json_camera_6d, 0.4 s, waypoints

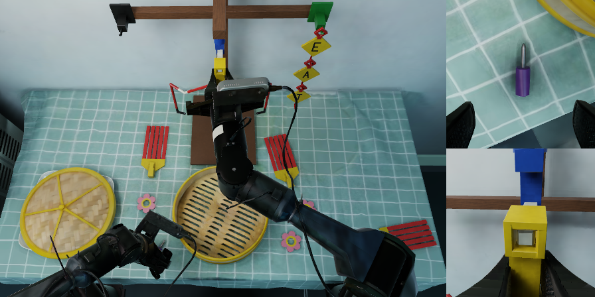R -6 -143 654, -11 -87 48, 99 -10 5, 18. L -184 263 845, 4 35 94, 89 42 -20, 74. Camera 949, -1 -41 -91
{"right": {"position": [-0.006, -0.143, 0.654], "rotation": [-0.008, -0.482, -0.876, 0.994, -0.100, 0.046], "gripper": 0.018}, "left": {"position": [-0.184, 0.263, 0.845], "rotation": [0.462, -0.838, 0.291, 0.886, 0.421, -0.196], "gripper": 0.074}}

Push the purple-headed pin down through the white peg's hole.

{"right": {"position": [-0.006, -0.157, 0.660], "rotation": [-0.015, -0.486, -0.874, 0.993, -0.107, 0.043], "gripper": 0.004}, "left": {"position": [-0.184, 0.263, 0.845], "rotation": [0.462, -0.838, 0.290, 0.886, 0.421, -0.196], "gripper": 0.074}}
